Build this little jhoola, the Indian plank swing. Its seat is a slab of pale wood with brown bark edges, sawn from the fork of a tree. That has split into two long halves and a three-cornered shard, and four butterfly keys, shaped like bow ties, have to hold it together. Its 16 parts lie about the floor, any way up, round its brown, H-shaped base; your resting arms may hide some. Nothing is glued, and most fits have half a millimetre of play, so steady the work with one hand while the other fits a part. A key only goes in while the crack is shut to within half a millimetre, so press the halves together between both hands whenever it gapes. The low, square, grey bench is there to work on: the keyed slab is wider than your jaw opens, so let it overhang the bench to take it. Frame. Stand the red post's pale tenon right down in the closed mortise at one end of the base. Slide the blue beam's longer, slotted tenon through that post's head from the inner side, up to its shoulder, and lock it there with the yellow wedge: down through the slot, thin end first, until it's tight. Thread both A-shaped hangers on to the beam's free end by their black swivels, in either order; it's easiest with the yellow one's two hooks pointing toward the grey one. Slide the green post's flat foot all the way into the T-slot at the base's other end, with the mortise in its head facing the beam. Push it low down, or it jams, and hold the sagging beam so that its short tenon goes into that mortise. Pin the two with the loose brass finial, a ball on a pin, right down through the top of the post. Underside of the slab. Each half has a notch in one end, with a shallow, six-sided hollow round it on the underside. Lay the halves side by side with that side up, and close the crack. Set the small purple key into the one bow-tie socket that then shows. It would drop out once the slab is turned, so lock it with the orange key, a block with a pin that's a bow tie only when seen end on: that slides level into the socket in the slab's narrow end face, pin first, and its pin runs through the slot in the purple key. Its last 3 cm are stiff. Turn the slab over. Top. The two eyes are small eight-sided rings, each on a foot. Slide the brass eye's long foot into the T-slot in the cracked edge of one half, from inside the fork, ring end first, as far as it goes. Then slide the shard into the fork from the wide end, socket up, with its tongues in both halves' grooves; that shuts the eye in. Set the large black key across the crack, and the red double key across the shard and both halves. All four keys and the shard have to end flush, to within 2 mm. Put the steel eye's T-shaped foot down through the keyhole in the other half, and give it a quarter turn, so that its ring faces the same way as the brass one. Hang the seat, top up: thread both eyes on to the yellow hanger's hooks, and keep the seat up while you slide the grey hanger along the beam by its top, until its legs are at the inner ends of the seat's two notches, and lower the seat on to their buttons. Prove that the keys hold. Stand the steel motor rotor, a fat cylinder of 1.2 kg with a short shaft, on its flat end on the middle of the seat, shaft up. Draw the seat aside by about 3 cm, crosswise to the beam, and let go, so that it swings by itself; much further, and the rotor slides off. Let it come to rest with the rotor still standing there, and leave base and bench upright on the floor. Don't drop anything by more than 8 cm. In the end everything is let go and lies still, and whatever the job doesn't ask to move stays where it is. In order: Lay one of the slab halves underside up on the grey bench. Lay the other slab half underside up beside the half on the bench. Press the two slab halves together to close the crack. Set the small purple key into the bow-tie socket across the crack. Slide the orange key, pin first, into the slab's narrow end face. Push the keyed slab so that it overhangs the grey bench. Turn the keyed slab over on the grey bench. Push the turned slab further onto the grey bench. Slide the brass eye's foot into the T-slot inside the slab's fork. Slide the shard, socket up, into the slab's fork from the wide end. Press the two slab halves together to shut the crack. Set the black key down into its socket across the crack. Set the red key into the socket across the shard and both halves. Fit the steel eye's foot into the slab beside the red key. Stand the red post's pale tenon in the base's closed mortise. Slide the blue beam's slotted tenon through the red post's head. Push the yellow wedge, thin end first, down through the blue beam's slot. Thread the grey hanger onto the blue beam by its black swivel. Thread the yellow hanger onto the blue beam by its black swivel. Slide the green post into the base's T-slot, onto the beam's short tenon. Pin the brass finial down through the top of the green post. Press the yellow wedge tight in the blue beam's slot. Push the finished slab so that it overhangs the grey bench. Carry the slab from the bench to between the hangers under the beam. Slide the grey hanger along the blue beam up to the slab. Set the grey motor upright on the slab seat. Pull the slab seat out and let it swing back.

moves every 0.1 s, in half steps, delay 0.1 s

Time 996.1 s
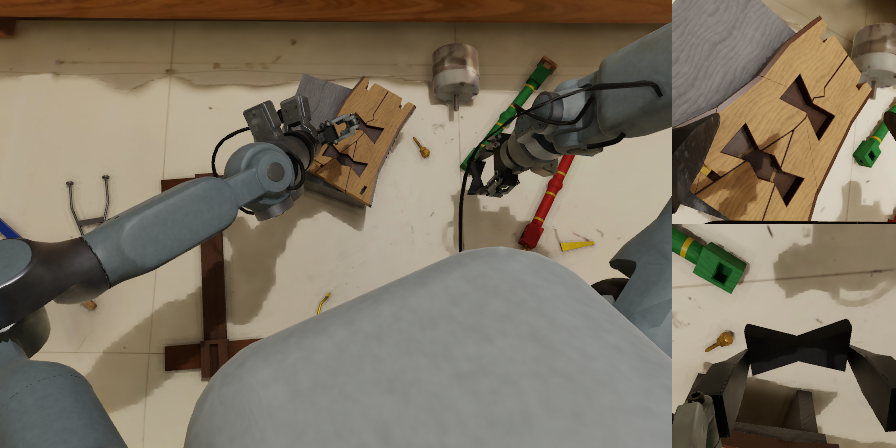C578 R564765333475597500499500400063e610606324 L503755353535574558585448514100e409661261

R455474528502476501490 L551530466519504507500
R447478527500472500490 L537536482526500512500
R447480534502476501490 L536542473520502510500
R447488534502478501490 L520526480507502503500e517532483
